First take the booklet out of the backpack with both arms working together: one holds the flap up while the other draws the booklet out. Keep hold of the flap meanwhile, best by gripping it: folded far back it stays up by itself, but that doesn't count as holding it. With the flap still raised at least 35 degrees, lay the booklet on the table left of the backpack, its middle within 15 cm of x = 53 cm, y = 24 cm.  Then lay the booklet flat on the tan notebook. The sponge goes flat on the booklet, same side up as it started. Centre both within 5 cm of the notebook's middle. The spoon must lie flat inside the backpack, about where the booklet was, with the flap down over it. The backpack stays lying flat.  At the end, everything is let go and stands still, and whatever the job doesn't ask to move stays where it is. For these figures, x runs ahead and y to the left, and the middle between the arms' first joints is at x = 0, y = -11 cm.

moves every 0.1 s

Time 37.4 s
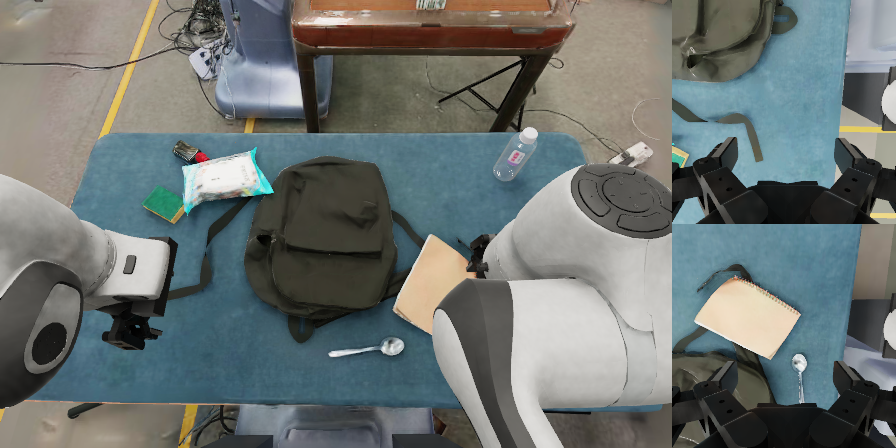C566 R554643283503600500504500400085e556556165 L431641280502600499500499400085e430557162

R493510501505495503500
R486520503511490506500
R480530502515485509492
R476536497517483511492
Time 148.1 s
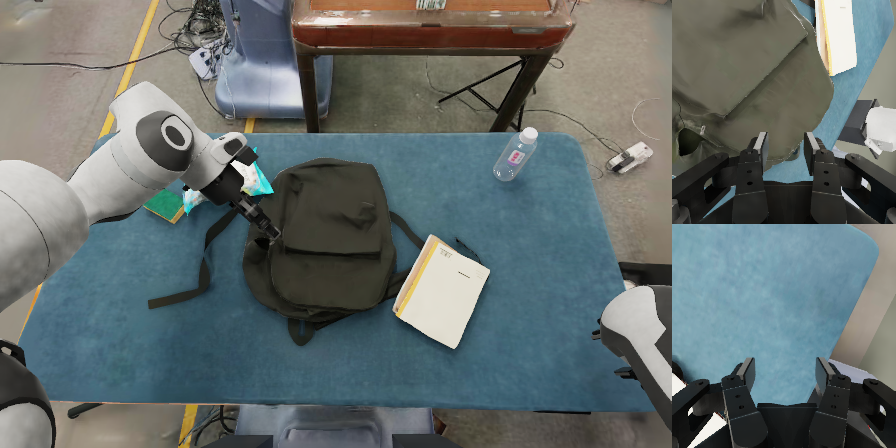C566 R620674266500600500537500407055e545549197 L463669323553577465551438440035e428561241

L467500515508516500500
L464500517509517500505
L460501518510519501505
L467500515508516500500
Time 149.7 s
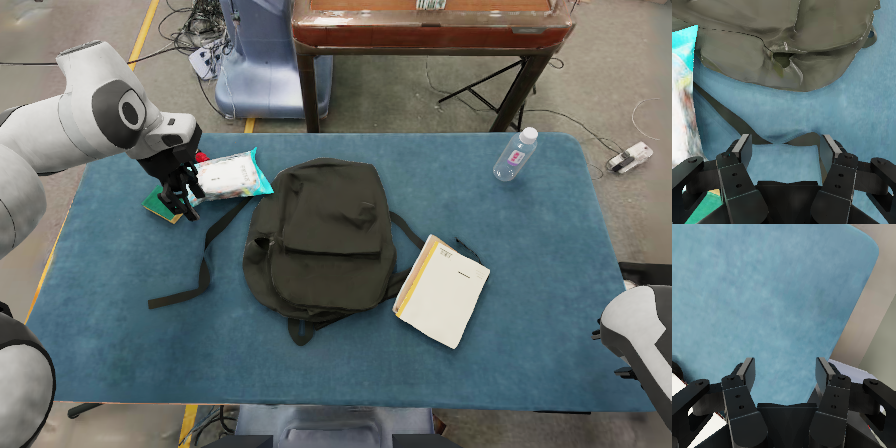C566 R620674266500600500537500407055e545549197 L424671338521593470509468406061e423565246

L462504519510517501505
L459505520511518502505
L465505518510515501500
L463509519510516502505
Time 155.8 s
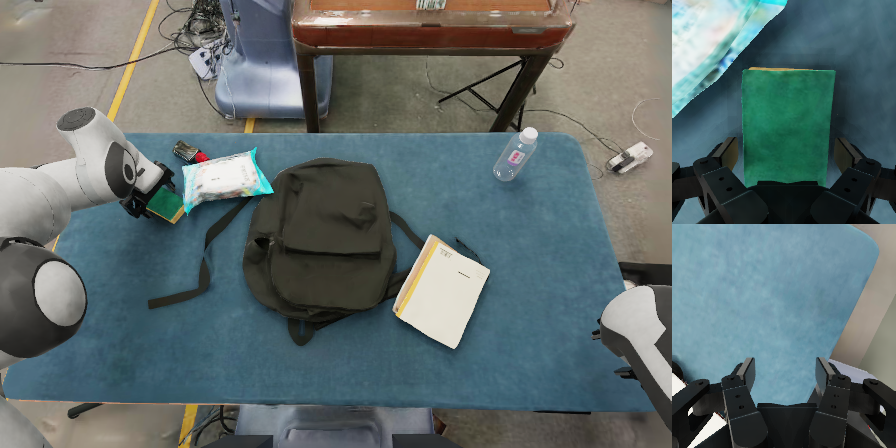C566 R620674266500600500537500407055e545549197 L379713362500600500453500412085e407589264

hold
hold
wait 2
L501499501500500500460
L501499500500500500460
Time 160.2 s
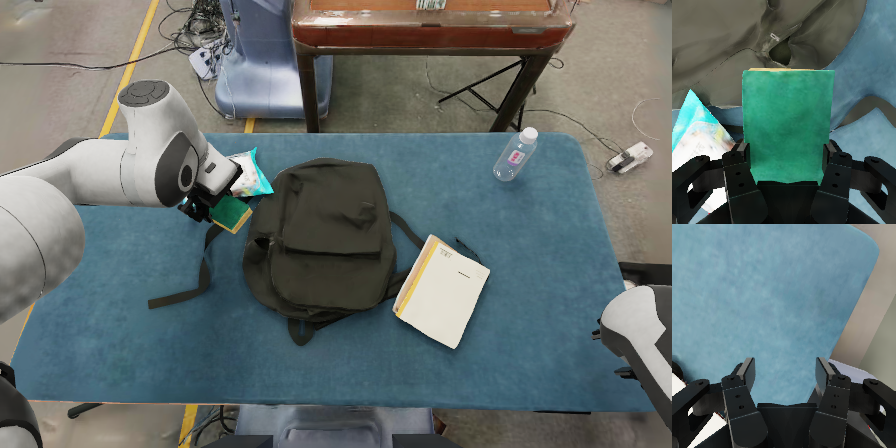C566 R620674266500600500537500407055e545549197 L434678340500600497450497413054e429559238

L539489482503497500490
L543488481503497500490
L535490483503497500490
L537490482503497500490
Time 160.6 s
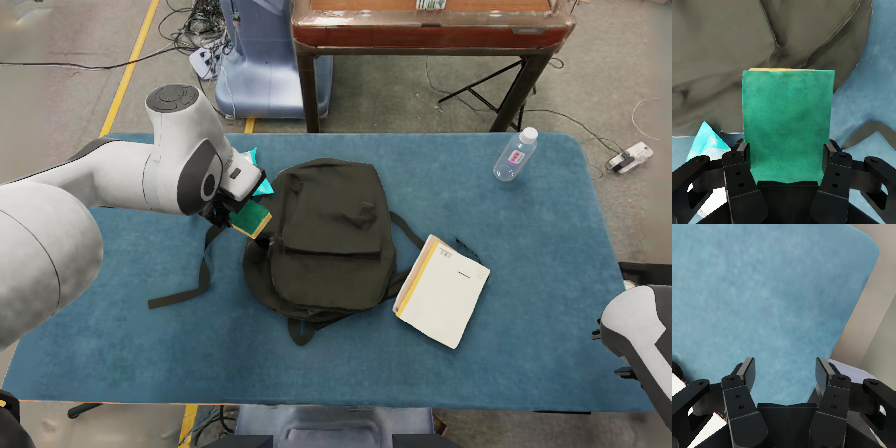C566 R620674266500600500537500407055e545549197 L445677337499600497450497413054e431557235

L538490482503497500490
L542489481503497500490
L534490483503497499490
L536490482503497499490
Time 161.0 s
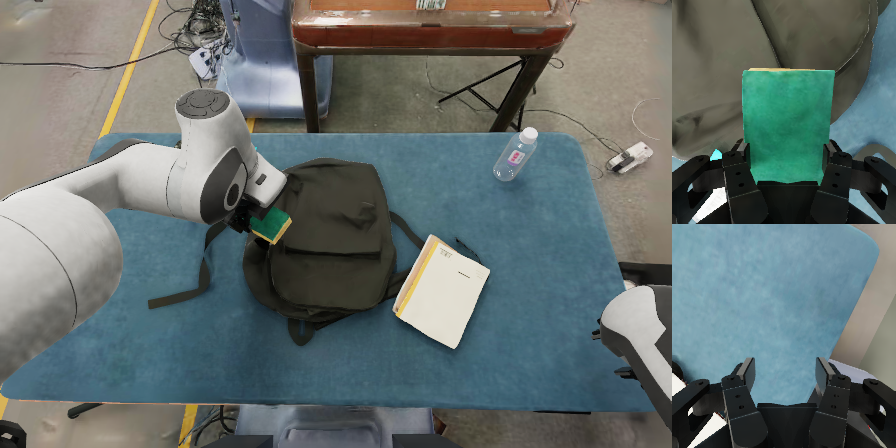C566 R620674266500600500537500407055e545549197 L456675333499600497450497413054e434556232

L537491482503497499490
L542491480503496499490
L535492483502497499490
L537493483503497499490
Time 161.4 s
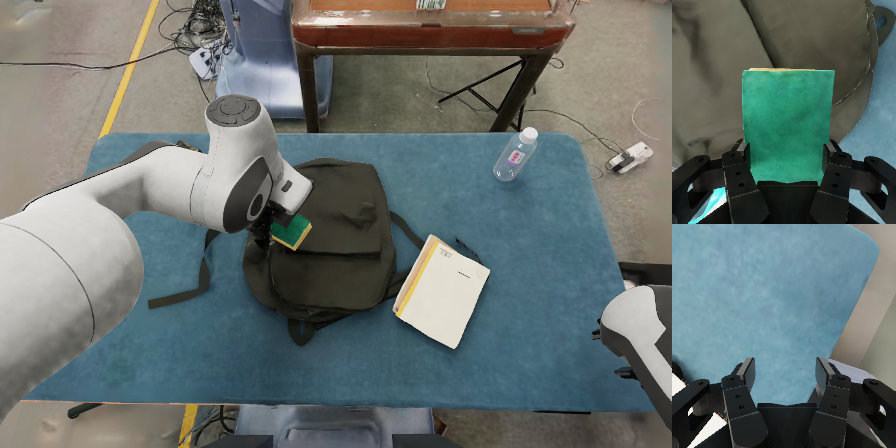C566 R620674266500600500537500407055e545549197 L468674329499600498450498413054e436556230

L538493483503497499490
L542494481502496499490
L533494484502496499490
L535496484503497499490
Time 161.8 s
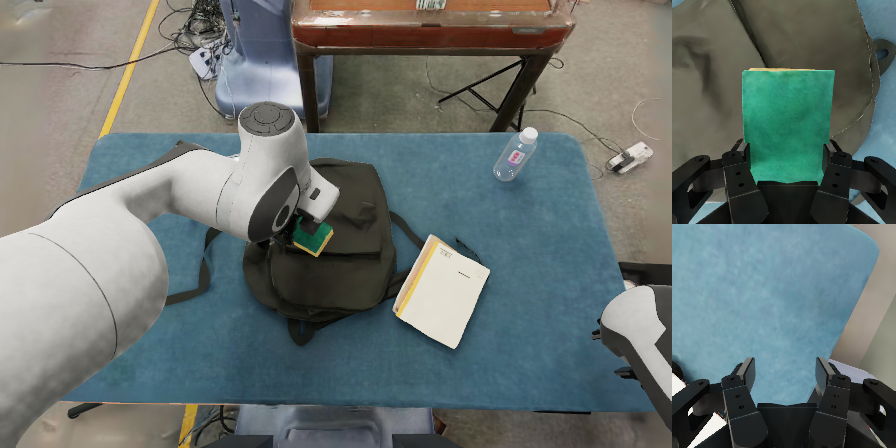C566 R620674266500600500537500407055e545549197 L479673326500600498450498413054e439555229

L536497484503497499490
L542497483503497499490
L533498487503497499490
L535500488503497499490
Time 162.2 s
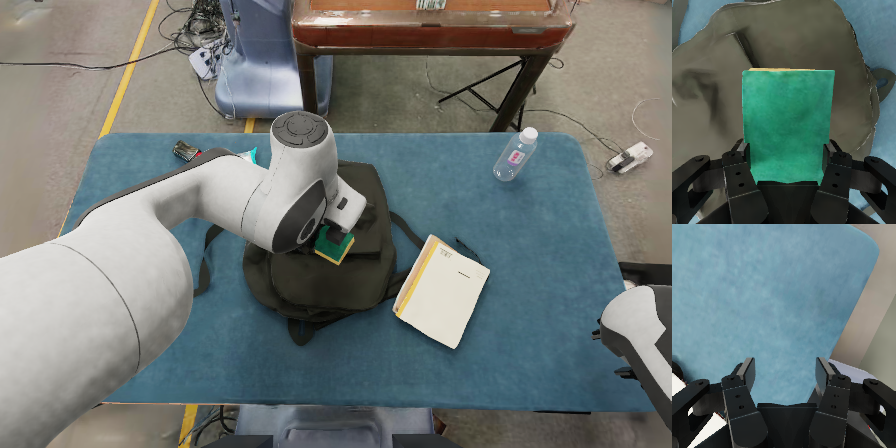C566 R620674266500600500537500407055e545549197 L490673321500600498450498413054e441555229

L537502489504497499490
L542504489504497499490
L534504492503498499490
L537506492503498499490
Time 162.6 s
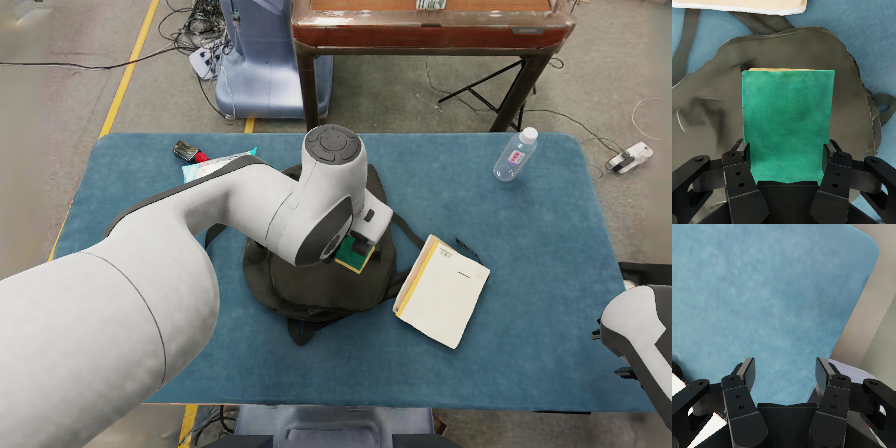C566 R620674266500600500537500407055e545549197 L499674317500600499451500413054e443556229

L539507494503497499490
L545508494504497498490
L538506496503497498490
L540507495503498498490
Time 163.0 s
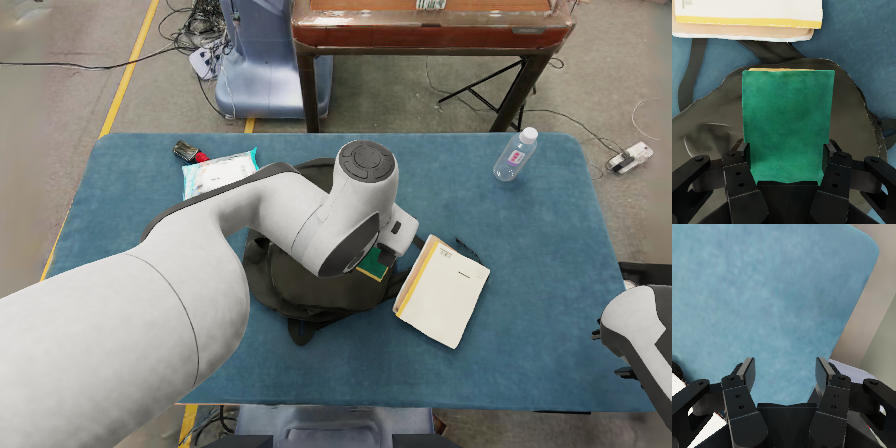C566 R620674266500600500537500407055e545549197 L510676314501600501451501413054e446557230

L542508496503498498490
L547509495504497498490
L539507496503497498490
L541508495503497498490
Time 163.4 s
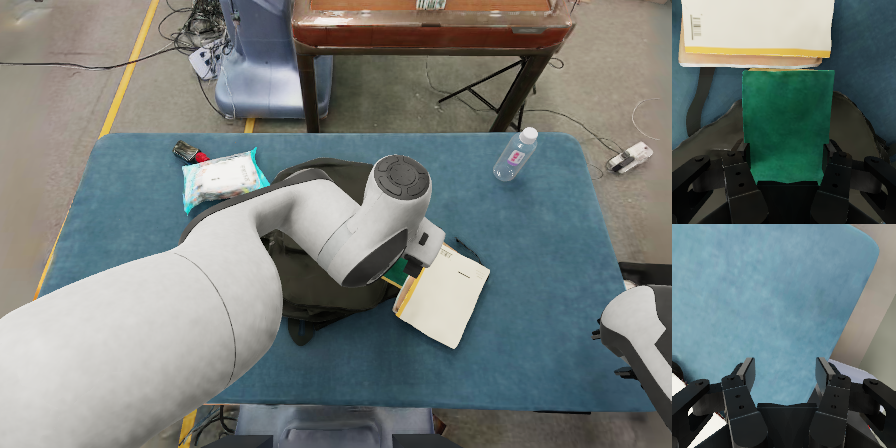C566 R620674266500600500537500407055e545549197 L520679311501600502451502413054e449559233

L543508495503498497490
L548509495503498497490
L540507496503498497490
L542508496503497497490
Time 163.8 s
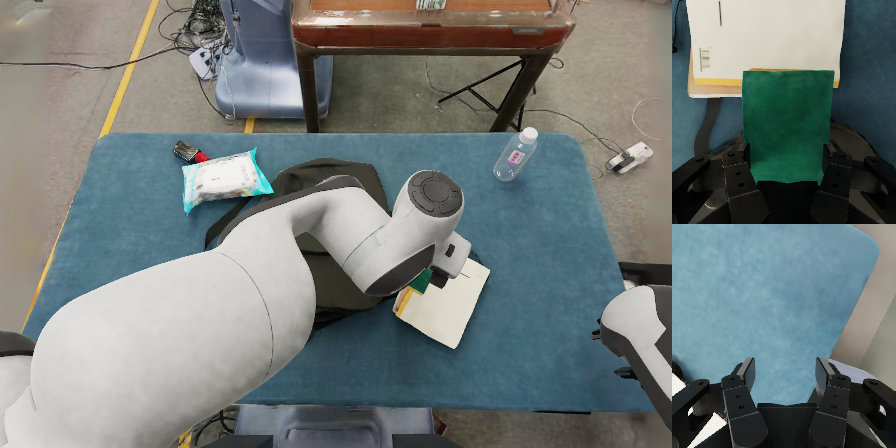C566 R620674266500600500537500407055e545549197 L531681308501600504450504413054e453562236

L544509496503497497490
L548510494503497497490
L538507497502497497490
L538513497502497497490
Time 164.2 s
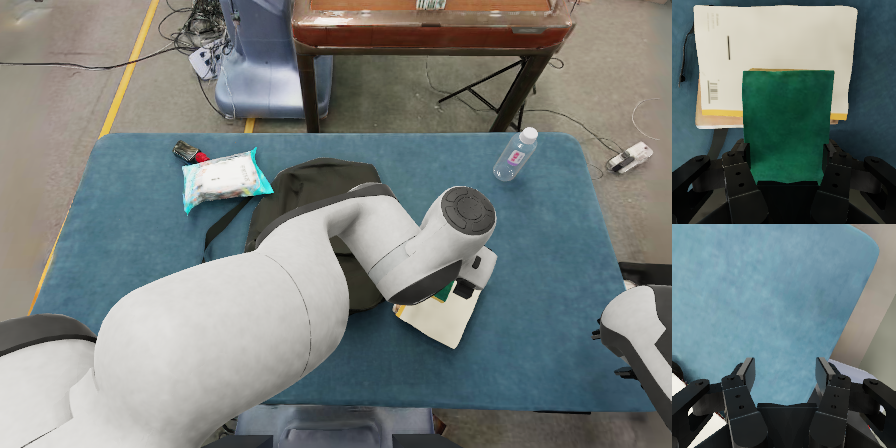C566 R620674266500600500537500407055e545549197 L543685305502600505451505413054e459566239

L537519498502497497490
L533519500502497497490
L531525500502498497490
L527528501502498498490
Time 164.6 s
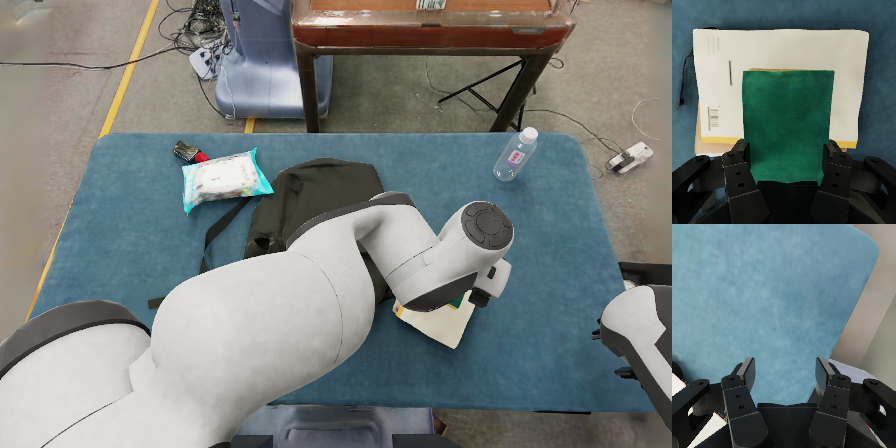C566 R620674266500600500537500407055e545549197 L550691303503600505451506413054e463570242

L523527502502497498490
L518519503502497498490
L515515504502497497490
L513512505502497497490
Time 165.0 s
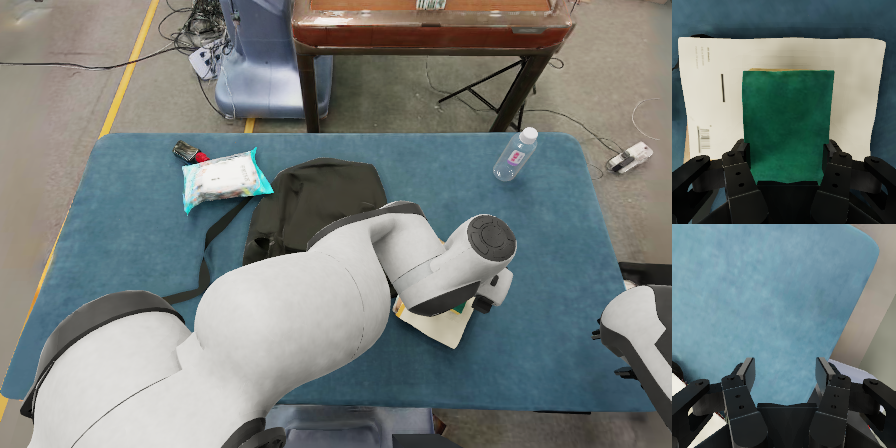C566 R620674266500600500537500407055e545549197 L554699302502600505451505413054e467575245

L511511505502497497490
L510510504502498497490
L510506504502498497490
L509505503502497497490
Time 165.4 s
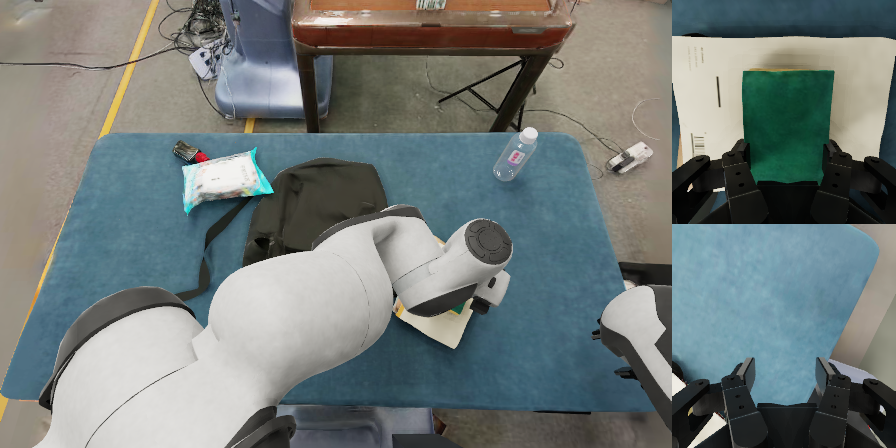C566 R620674266500600500537500407055e545549197 L554703302502600505451506413054e468577247

L509504504502497497490
L509504504502497497490
L509504504502498497490
L508505503502498497490
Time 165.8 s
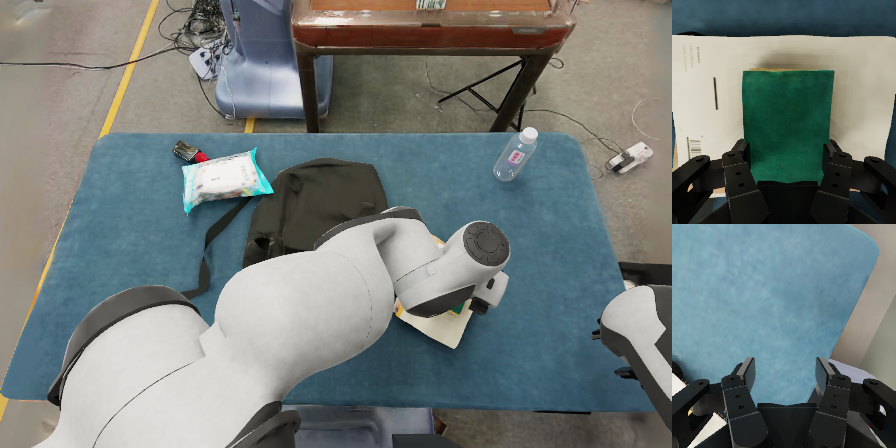C566 R620674266500600500537500407055e545549197 L554705302502600505451506413054e469578247

L508502503502498497490
L508500503502497498490
L508498503502497498490
L508498503502497498490
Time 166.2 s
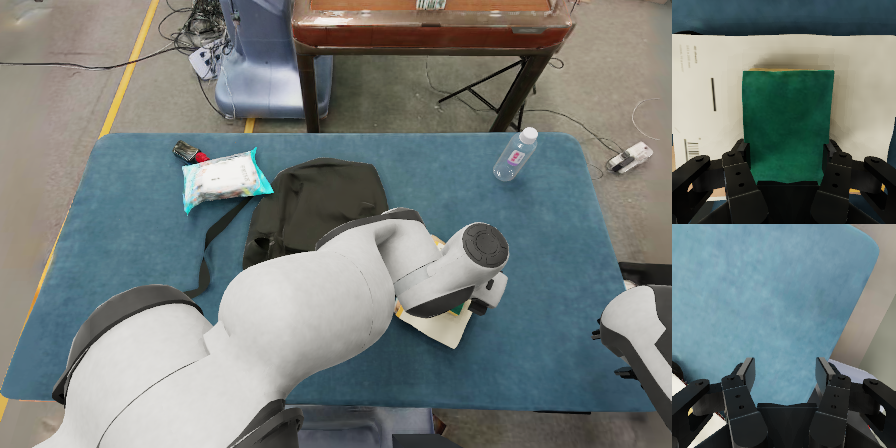C566 R620674266500600500537500407055e545549197 L554706302502600506451506413054e470579248

L508498503502497498490
L507498503501497497490
L507498502501498497490
L505499502
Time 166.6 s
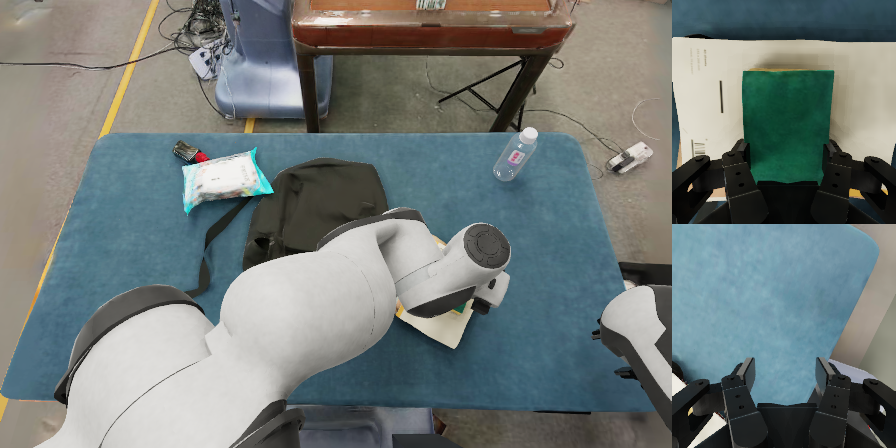C566 R620674266500600500537500407055e545549197 L556706303504600507453508412054e470579247

L502499501
hold
hold
hold
hold
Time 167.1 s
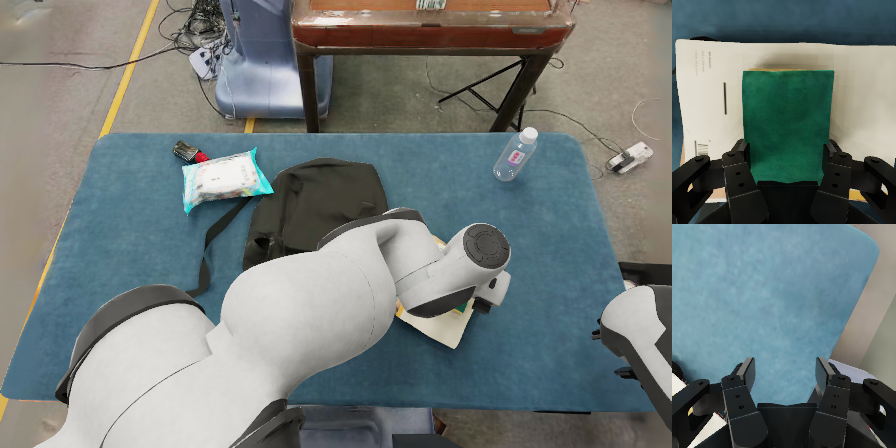C566 R620674266500600500537500407055e545549197 L557706303505600507453508412054e470579248

L499500499500500500531
L499500499500500500531
L499500499500500500531
L499500499500500500524
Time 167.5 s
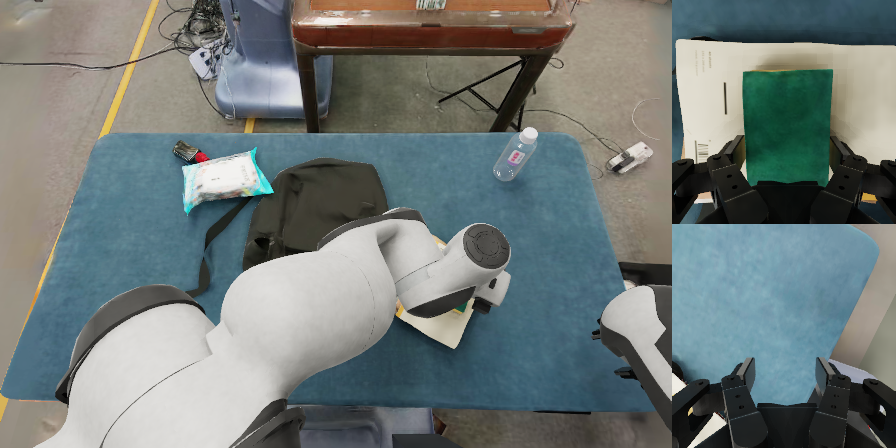C566 R620674266500600500537500407055e545549197 L557706303505600507453509412075e470579248

L499500499500500500514
L499500499500500500506
hold
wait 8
L500483500
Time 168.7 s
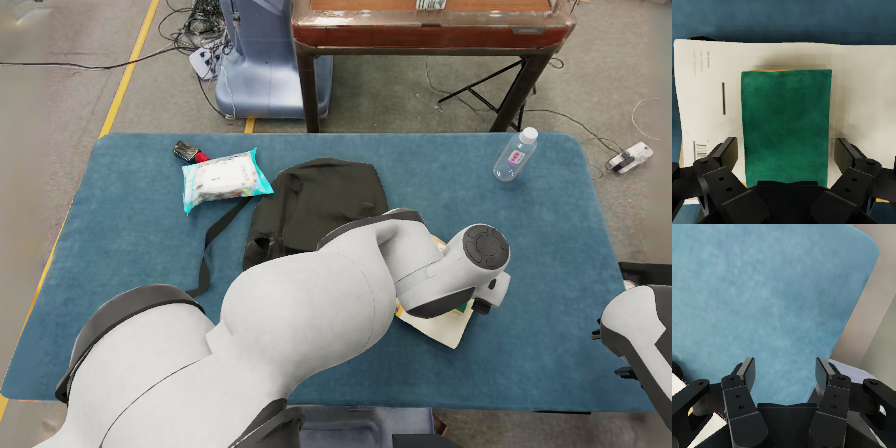C566 R620674266500600500537500407055e545549197 L556706303505600507453508412085e469578247

L500468500
L491456500
L480449499
L464454495
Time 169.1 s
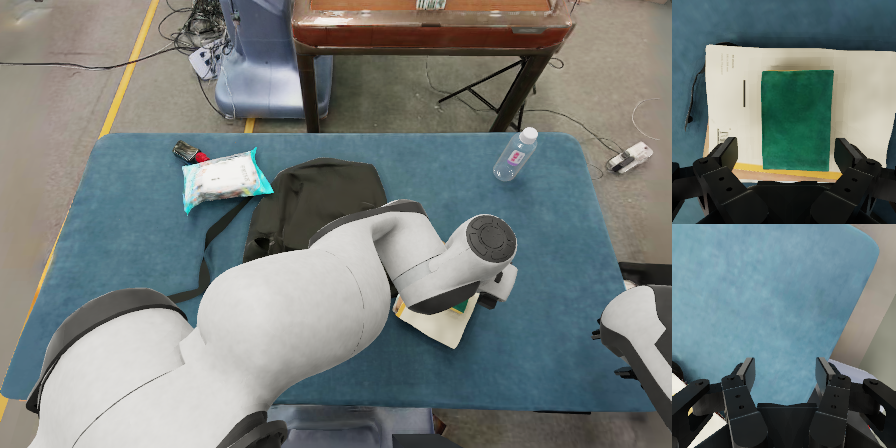C566 R620674266500600500537500407055e545549197 L556696305507599509454511412085e466574245

L453462492498501503500
L447470490497502503500
L445474488497502503500
L445475488497502502500
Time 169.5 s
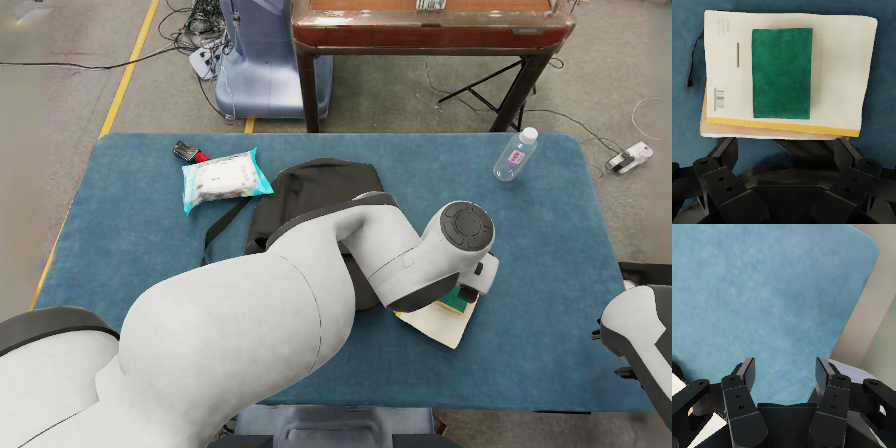C566 R620674266500600500537500407055e545549197 L543688305505599509455510411085e458566240

L447475488498502502500
L448474488498503501500
L449473488498503501500
L450473489
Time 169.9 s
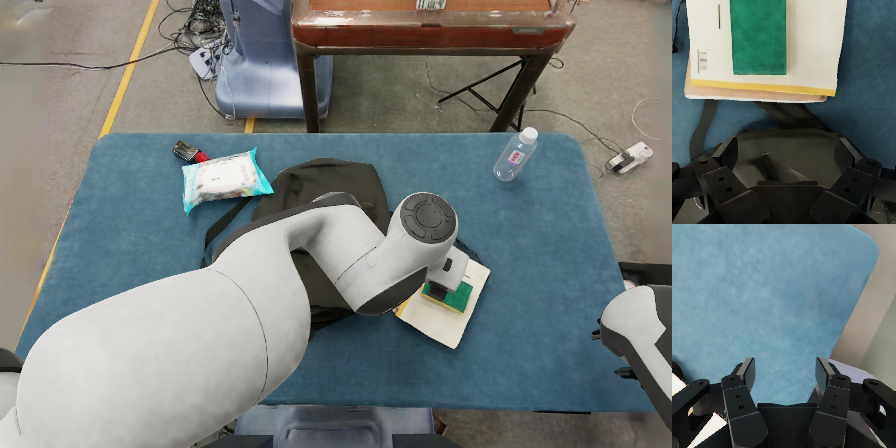C566 R620674266500600500537500407055e545549197 L531683304504600508455509411085e452560233

L450473489
L450473489
L453474488
L464479488
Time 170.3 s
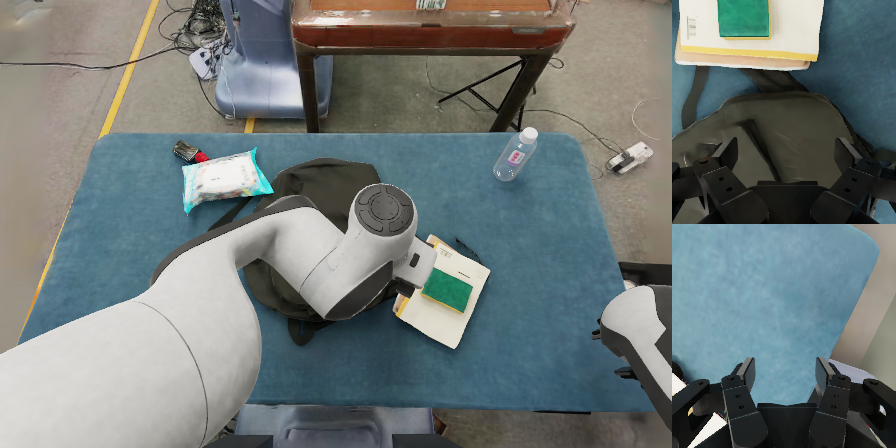C566 R620674266500600500537500407055e545549197 L517677304504600508454509411085e446555224

L470481488
L475483489
L477484490498502500500
L479485491
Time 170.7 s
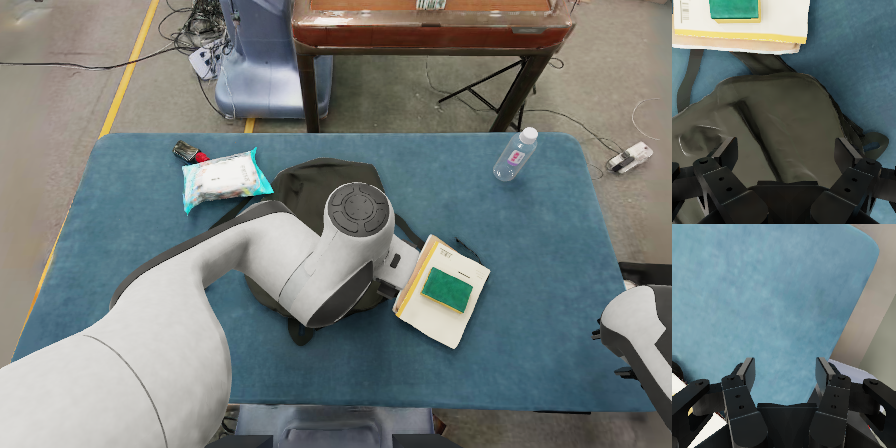C566 R620674266500600500537500407055e545549197 L509673303504600509455510411085e444552217

L482487492498502500500
L484488492498502499500
L487489492498503499500
L488489493497503499500
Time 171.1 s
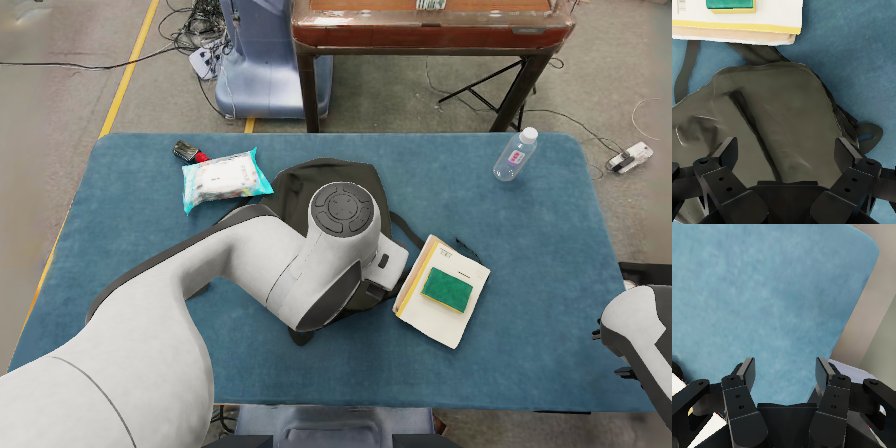C566 R620674266500600500537500407055e545549197 L505671303504599509454510412085e442551214

L488489493498502500500
L489489493498502500500
L492490493497502499500
L494491493497502499500
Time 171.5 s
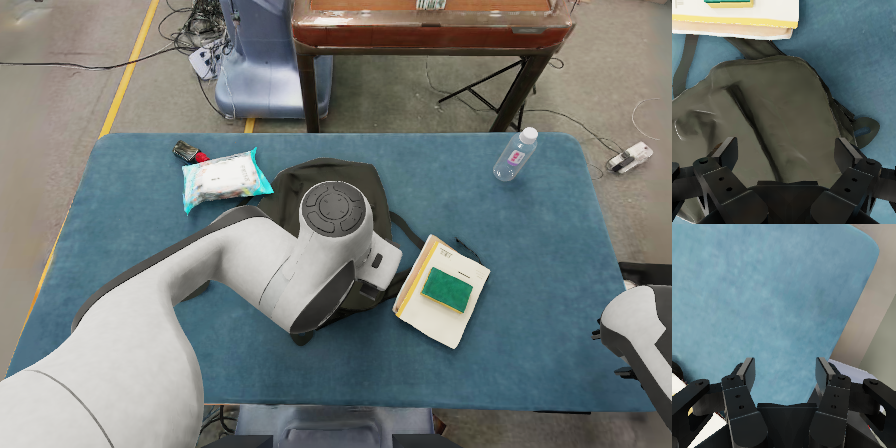C566 R620674266500600500537500407055e545549197 L502670303504599509455510411085e442551212

L496492494497503499500
L497493494497503499500
L498494494497502499500
L498494494497502499500
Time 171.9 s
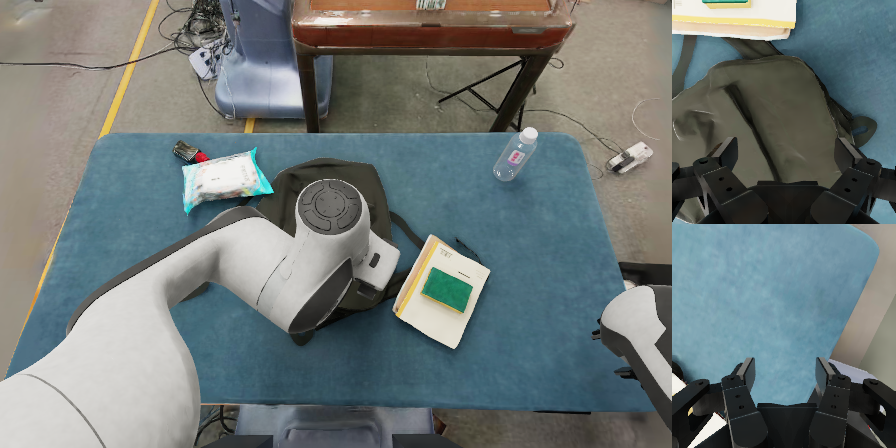C566 R620674266500600500537500407055e545549197 L502670302504600508454509412085e441550211

L499494496
L500495497
L501497498
L502499498
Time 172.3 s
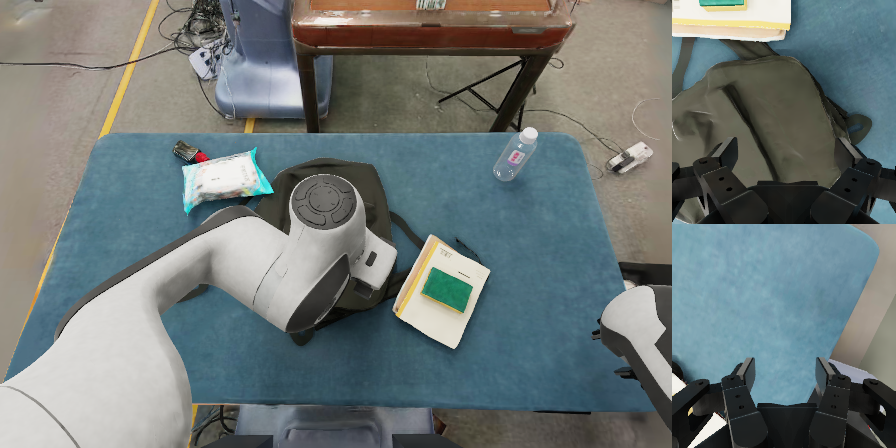C566 R620674266500600500537500407055e545549197 L501668302505600507453508412085e441550210

L503501499
L502502499
L501502500
hold
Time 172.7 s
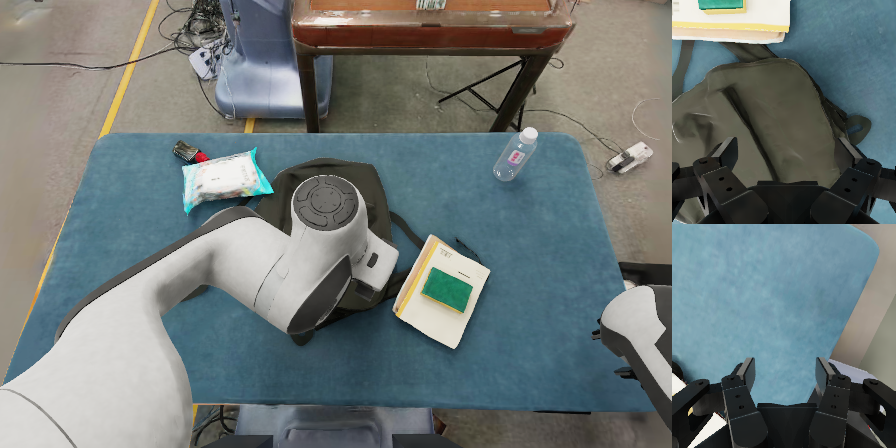C566 R620674266500600500537500407055e545549197 L501668301505600507453508412085e441550210

hold
hold
hold
hold
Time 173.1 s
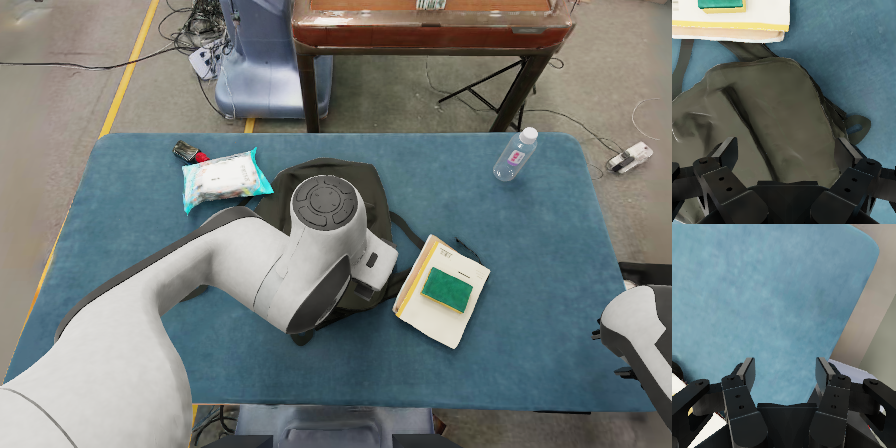C566 R620674266500600500537500407055e545549197 L501668301505600507453508412085e441550210

hold
hold
hold
hold
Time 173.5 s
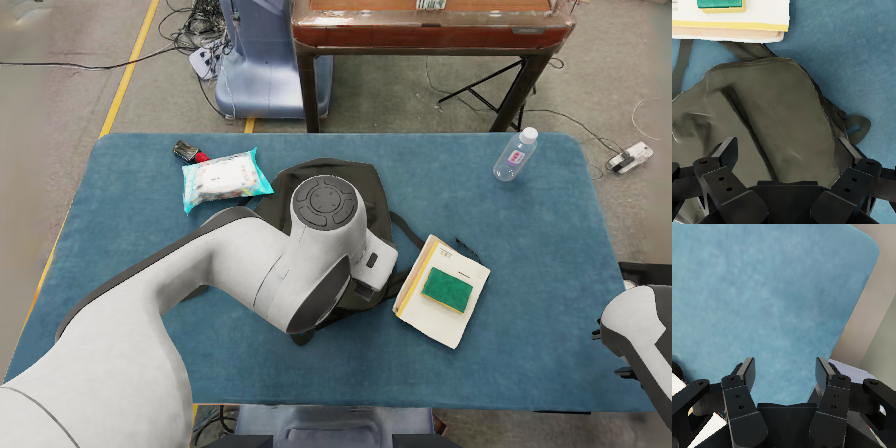C566 R620674266500600500537500407055e545549197 L501669301505600506453508412085e441550210

hold
hold
L501499501
L502499501
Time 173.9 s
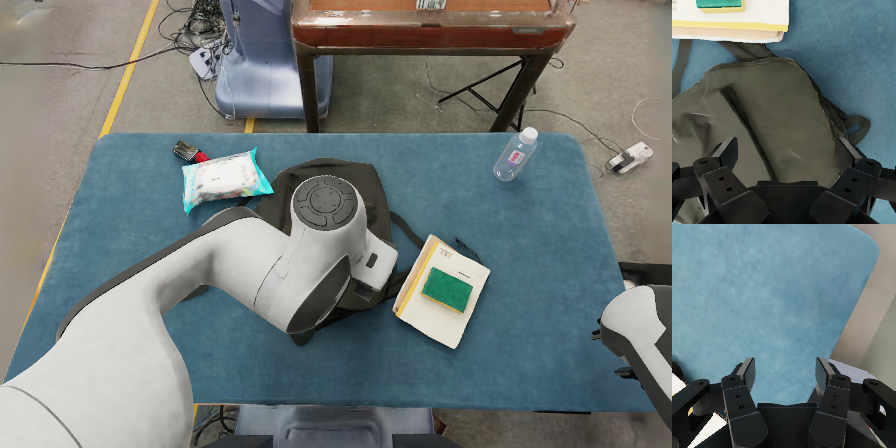C566 R620674266500600500537500407055e545549197 L501669301505600506453508412085e441550210

L501499501
L501499501
L501499501
L501499501
L501499501
L501499501
done
